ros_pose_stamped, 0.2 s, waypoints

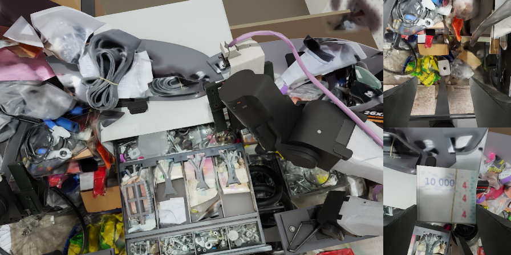R 263 -127 1362, 81 13 -58, 17 -98 3, 75. L 174 310 1345, 74 -5 -67, -2 -100 5, 68. Camera 1 -9 1916, 37 -4 -93, -19 -98 -4
right_pose: {position: {x: 0.2633, y: -0.1269, z: 1.3624}, orientation: {x: -0.884, y: -0.083, z: -0.459, w: 0.029}}
right_gripper: {position: 0.0753}
left_pose: {position: {x: 0.1735, y: 0.3101, z: 1.3451}, orientation: {x: 0.915, y: -0.001, z: 0.403, w: 0.025}}
left_gripper: {position: 0.0683}

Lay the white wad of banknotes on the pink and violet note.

right_pose: {position: {x: 0.2625, y: -0.1284, z: 1.3372}, orientation: {x: -0.890, y: -0.093, z: -0.445, w: 0.022}}
right_gripper: {position: 0.0600}
left_pose: {position: {x: 0.1736, y: 0.3099, z: 1.3449}, orientation: {x: 0.915, y: -0.001, z: 0.403, w: 0.025}}
left_gripper: {position: 0.0686}
